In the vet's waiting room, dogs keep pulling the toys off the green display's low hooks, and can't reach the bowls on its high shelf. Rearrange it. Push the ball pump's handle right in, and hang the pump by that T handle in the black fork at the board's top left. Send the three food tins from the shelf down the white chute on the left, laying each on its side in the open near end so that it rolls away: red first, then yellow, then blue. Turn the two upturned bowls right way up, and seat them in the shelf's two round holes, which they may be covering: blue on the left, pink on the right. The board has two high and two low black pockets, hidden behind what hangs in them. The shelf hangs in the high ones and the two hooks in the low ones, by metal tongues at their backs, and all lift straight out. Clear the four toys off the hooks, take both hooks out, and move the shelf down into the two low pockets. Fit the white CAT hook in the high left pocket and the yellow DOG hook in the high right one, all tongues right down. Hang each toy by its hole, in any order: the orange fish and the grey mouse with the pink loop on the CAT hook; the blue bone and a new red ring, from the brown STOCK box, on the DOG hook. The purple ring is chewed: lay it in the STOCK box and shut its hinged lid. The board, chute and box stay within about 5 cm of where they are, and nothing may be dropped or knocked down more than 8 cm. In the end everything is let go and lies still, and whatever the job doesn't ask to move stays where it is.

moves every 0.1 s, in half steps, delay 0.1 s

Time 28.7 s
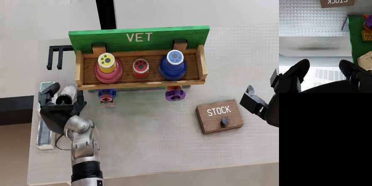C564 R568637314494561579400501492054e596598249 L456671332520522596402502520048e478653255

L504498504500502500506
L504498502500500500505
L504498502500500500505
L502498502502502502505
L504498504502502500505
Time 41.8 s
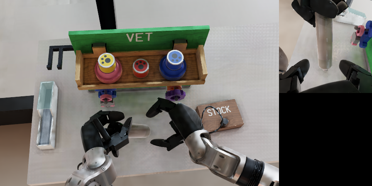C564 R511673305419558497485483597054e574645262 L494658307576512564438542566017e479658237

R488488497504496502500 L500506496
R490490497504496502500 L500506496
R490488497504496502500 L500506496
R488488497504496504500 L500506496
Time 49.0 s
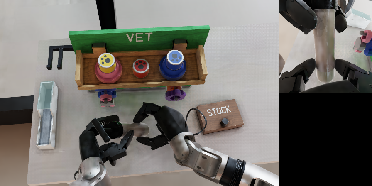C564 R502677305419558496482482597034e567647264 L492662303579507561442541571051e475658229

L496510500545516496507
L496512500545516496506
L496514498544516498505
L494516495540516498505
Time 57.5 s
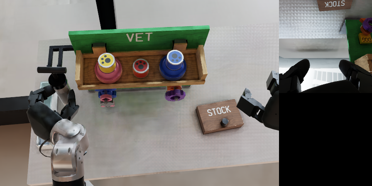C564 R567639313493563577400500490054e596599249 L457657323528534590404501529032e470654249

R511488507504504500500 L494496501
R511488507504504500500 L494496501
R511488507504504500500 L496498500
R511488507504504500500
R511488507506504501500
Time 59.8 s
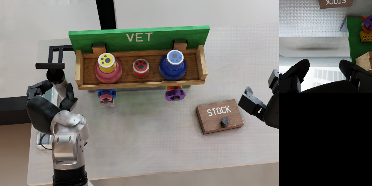C564 R567637314493561579400500491054e596598249 L455657327523537590403501524032e471652254

R506496503 L502502518
R506496503 L502500518
R506498503 L503500516
R504498500 L503502516
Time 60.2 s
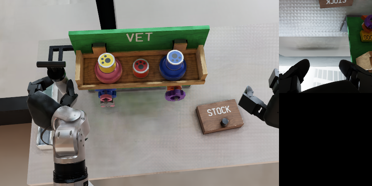C564 R567637314493561579400500491054e596598249 L455657330523537590403501524032e471651256

L502504518
L503506516
L503508512
L503512508
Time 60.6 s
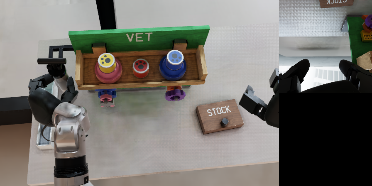C564 R568637314493561579400500491054e596598249 L455658332523537590403501524032e471650257

L503510506
L504506504
L504504502
L504504500
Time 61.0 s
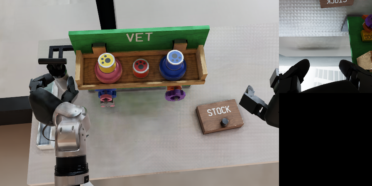C564 R568637314494561579400500492054e596598249 L454659333523536591403500524032e471650257

L504504500
L504502500
L504504500
L504504500
L504504500
L504504500
L504504500
L504502500
L504502500
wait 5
L504496500490500497490
L504492498480500496490
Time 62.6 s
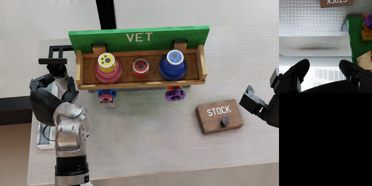C564 R568637314494561579400500492054e596598249 L455660333523537590403501524032e471650258

L504496498480500496490
L502502498488498495490
L500502500496498498528
L500498502498500498528
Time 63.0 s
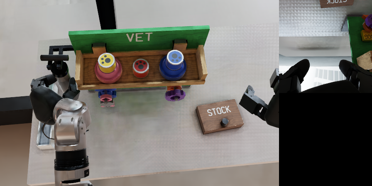C564 R568637314494561579400500492054e596598249 L455660332523546586403504524032e471648260

L500498500500500498520
L500496502502500498514
L500494502502500498510
L500496502502500498508
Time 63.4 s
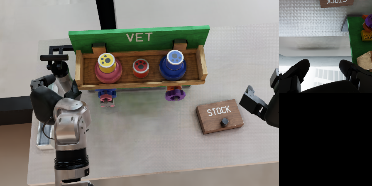C564 R568637314494561579400500492054e596598249 L455660332523547585403504524047e471648261

L500496502502500498507
L500496502502500498506
L500496502502500498505
L500496502502500498505
L500494502502500498505
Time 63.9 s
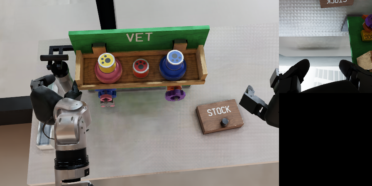C564 R568637314494561579400500492054e596598249 L456660332523547585403505524049e471648261

L498496502502500500505
L498496502502500500505
L498496500502500500505
L500498500500500500505
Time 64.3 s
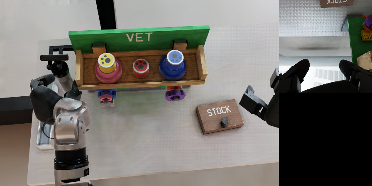C564 R568637314494561579400500492054e596598249 L455660332523546585403505524049e471648260

L500498500500500500505
L500500500500500500505
L500498500500500500505
L492486475500500500505
L486474453500500500505
L495470443506506519500
L507474448513512537500
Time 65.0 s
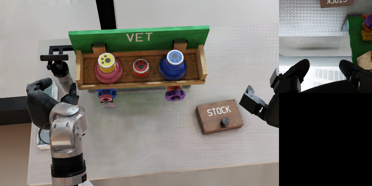C564 R568637314494561579400500492054e596598249 L454657326523546586403503524049e469650256

L518480457516516550500
L523476468517518556500
L525476472517518558500
L524478474517518558500
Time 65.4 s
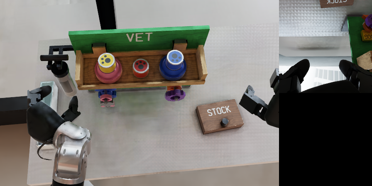C564 R568637314494561579400500492054e596598249 L456655320519546587409476533050e466653247

L524480474515518556500
L524480476515518558500
L524478476515518558500
L524478476513516557500
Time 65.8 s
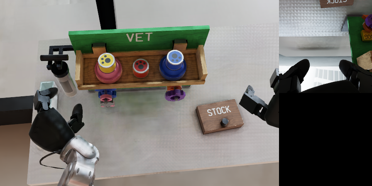C564 R568637314494561579400500492054e596598249 L461652316514545588427445540050e460652241

L526478478513516557500
L526480478511516557500
L526482480511516559500
L526480482511514559500
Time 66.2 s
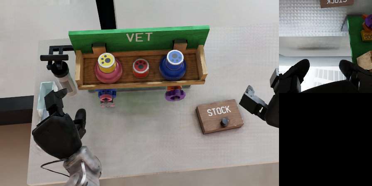C564 R568637314494561579400500492054e596598249 L466649312509543590455421542050e454648239

L525478486511514559500
L525476486509514559500
L527478488509514559500
L529480489509514557500e483478511
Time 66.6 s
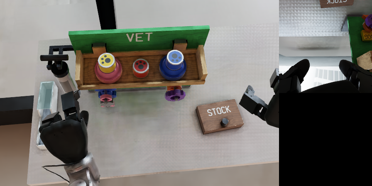C564 R568637314494561579400500492054e596598249 L471646310504541591490409541050e450644240

L529480493507514557500e485478515
L529478495509514559500
L530476497509514559500
L530480497507514559500
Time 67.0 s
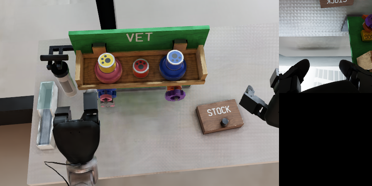C564 R568637314494561579400500492054e596598249 L478642310501538592525411537050e447639244

L532482499505514559500
L532484501505516557500
L534486505505516557500
L535488507505516557500
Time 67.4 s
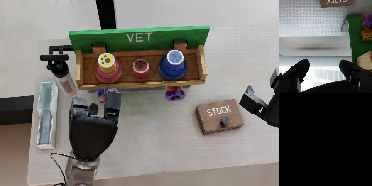C564 R568637314494561579400500492054e596598249 L484639310499536593559425530050e445631251

L537488511505514557500
L539492514503516558500
L541494516503516558500
L540494520503516558500
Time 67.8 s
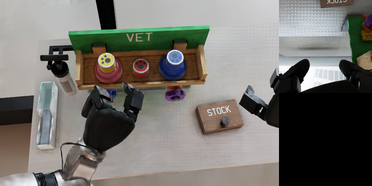C564 R568637314494561579400500492054e596598249 L492636313497534594583449521050e445623258

L542496524503516556500
L542496528501516556500
L541500532499514554500
L543502534499514554500e521472530
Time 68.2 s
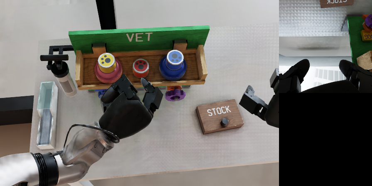C564 R568637314494561579400500492054e596598249 L500636316496533594598481511050e446616263

L526502524499508534500e514488517
L509496517503502514500
L499486512506498501500
L499482510506496499500
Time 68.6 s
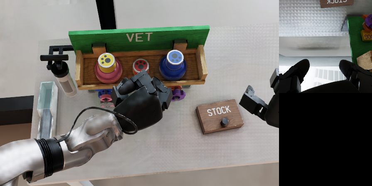C564 R568637314494561579400500492054e596598249 L504638319495535594600501505050e449613266

L499484508506498499500
L501484508506498499500
L501482508506498497500
L501482508506498497500
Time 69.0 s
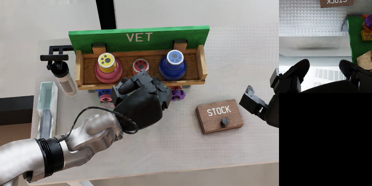C564 R568637314494561579400500492054e596598249 L504638319494535593600502505050e449613266

L501482508506500497500
L499482508506500497500
L501482508506500497500
L499482510506498497500
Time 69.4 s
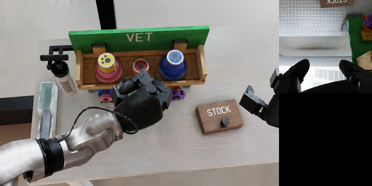C564 R568637314494561579400500492054e596598249 L504638319495535594600502505050e449613266

L497482510506496497500
L497482510506496497500
L499482510506498497500
L499482508506498497500
L499482508506498497500
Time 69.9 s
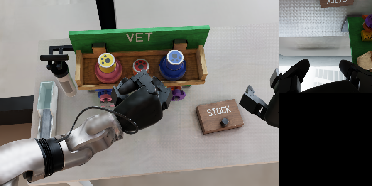C564 R568637314494561579400500492054e596598249 L504638319495535594600502505050e449613266

L499482508506498497500
L499482510506498497500
L499482510506498497500
L499482510506498497500
L499482510506498497500
L499482510506498497500
L499488506506498499500
L500492504
L500496502
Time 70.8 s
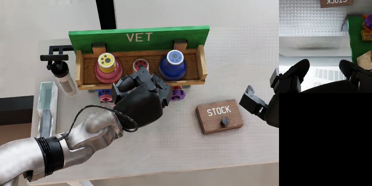C564 R568637314494561579400500492054e596598249 L504636320495533594600501506050e449613266

hold
hold
L501502508
L501504516
L500506518
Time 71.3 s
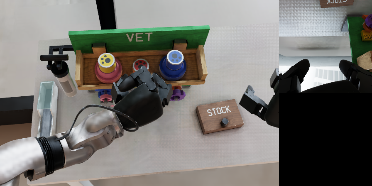C564 R568637314494561579400500492054e596598249 L504637321495532595600501506050e449613266

L497506514
L497508512
L499508514
L501510516
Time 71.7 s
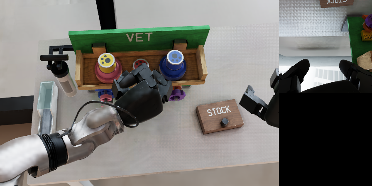C564 R568637314494561579400500492054e596598249 L504637323495531595600501505050e450614268

L499510516
L497508510
L497504506
L498502502
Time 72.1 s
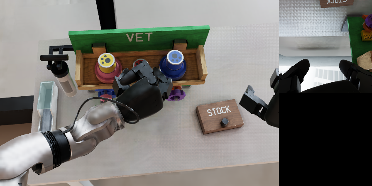C564 R568637314494561579400500492054e596598249 L504639325495531595600501505050e451615269

hold
hold
L497504506496500500500
L497506512
L497506516
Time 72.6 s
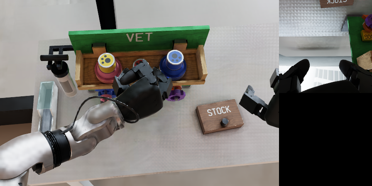C564 R568637314494561579400500492054e596598249 L504639326495532595600501505050e452615269

L499504516498500498500
L496504518
L497506516
L497504512498500500462
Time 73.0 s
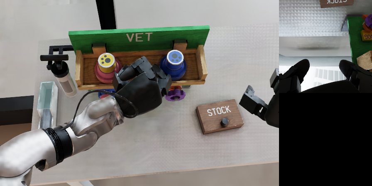C564 R568637314494561579400500492054e596598249 L504640328496532594600500504050e453615269

L497502506498500500462
L498500502498500500473
L500500502498498500483
L500500502498498500483
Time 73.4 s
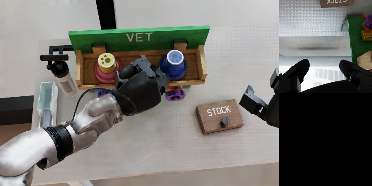C564 R568637314494561579400500492054e596598249 L504640329496533594600500504035e453616270

L498498502498498500483
hold
hold
hold
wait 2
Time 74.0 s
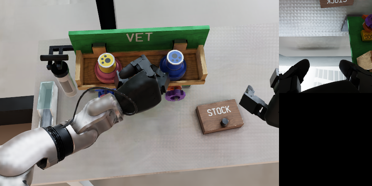C564 R568637314494561579400500492054e596598249 L504640329496534594600500505035e453615270

hold
hold
L493476487498498498490
L488452475494498495490
L465454445482490482490
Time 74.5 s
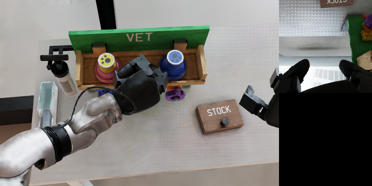C564 R568637314494561579400500492054e596598249 L502637328493535593600500507035e450613266

L445472423467484471490
L433498418459480464490
L436510426459480462490
L449522443465484467490
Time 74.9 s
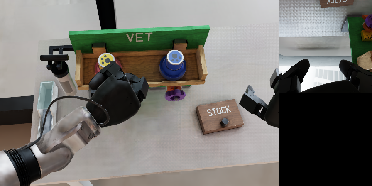C564 R568637314494561579400500492054e596598249 L490634317489553584597488520035e442607256

L453522460472484471490
L449536467471480469490
L437548468465474467490
L432558474461470464490
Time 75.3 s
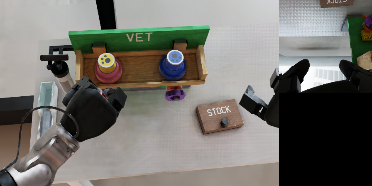C564 R568637314494561579400500492054e596598249 L479638309489570571590476536035e438605246

L434562478461468462490
L433566486461466464490
L433566490461464464490
L434564494461464466490
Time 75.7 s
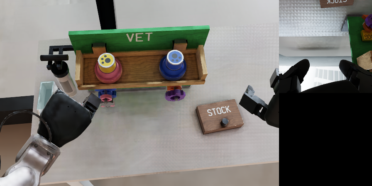C564 R568637314494561579400500492054e596598249 L468648306495586551575469559035e438605242

L436564494459462466490
L442562497461462466490
L442562499461460468490
L444560499461460468490
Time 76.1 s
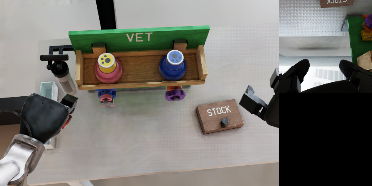C564 R568637314494561579400500492054e596598249 L458658306504595530553473580035e438607243

L446556499461460470490
L448552501461458470490
L447550503461458470490e505534516
L447546503463456470490e507538517
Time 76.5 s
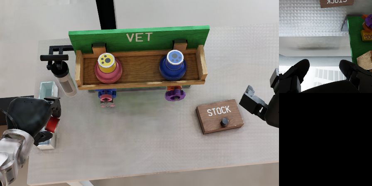C564 R568637314494561579400500492054e596598249 L450668306517598509528487595035e438611247

L447538507465456471490
L451530512468456473490
L451532506468456475490
L462522501479470486490
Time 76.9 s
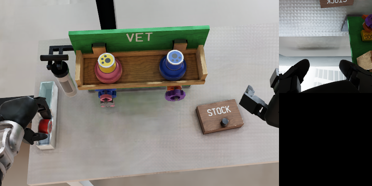C564 R568637314494561579400500492054e596598249 L443675308534594493503506600035e440617251

L474510496490484495490
L485506493496494500490
L493506493
L490506495
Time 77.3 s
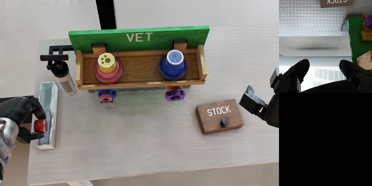C564 R568637314494561579400500492054e596598249 L440676309540591491495512599035e441619253

L494506495
L494506495
L495506493
L495506493
L494506495
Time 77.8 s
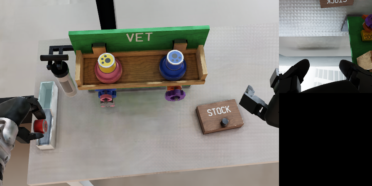C564 R568637314494561579400500492055e596598249 L440676309540591491495512599035e441619253

L490506495
L490506495
L492506495
L495506493
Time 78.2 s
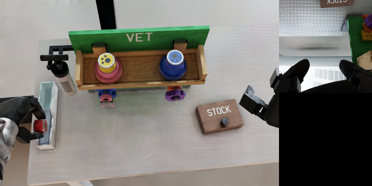C564 R568637314494561579400500492055e596598249 L440676309540591491495512599035e441619253

L495506493
L495506493
L490504495
L490504495
L491506493
L490506495
L490504495
L490504495
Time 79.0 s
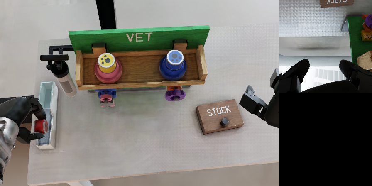C564 R568637314494561579400500492055e596598249 L440676309540591491495512599035e441619253

L493504493
L493504493
L492504495
L490504495
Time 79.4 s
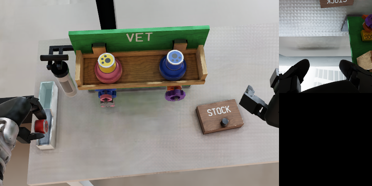C564 R568637314494561579400500492055e596598249 L440676309540591491495512599035e441619253

L490504495
L490504495
L490504495
L492510495
L494516495
L495520493
L495522493
L493522493
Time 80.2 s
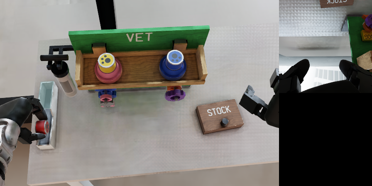C564 R568637314494561579400500492055e596598249 L441678309540591491495512599035e441620253

L491522493
L489522493
L489522493
L489520493497498506490
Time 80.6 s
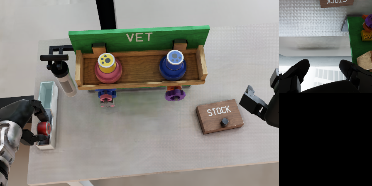C564 R568637314494561579400500492055e596598249 L441680309541591492495512599035e442622254

L500500500500500500490
L500500500
hold
L492502499
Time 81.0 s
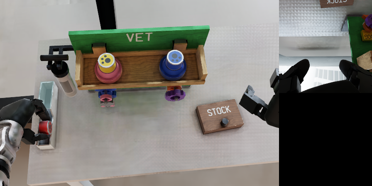C564 R568637314494561579400500492055e596598249 L441680309542591492495511599035e443622254

L494502497
L494502497
L494504497
L492502497
L492502497
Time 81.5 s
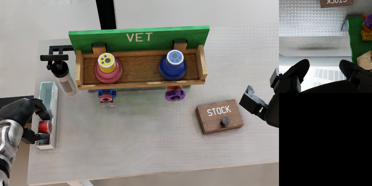C564 R568637314494561579400500492055e596598249 L441680310542591492495511599035e443623255

L494504495
L494502497
L489494491499498506490
L481486486497498508490
L485490489497498508490
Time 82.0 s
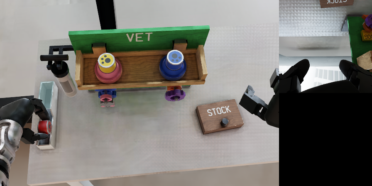C564 R568637314494561579400500492055e596598249 L441679309541591492495511599035e442622254

L489500491497498506490
L491504493
L489504493
L487504493
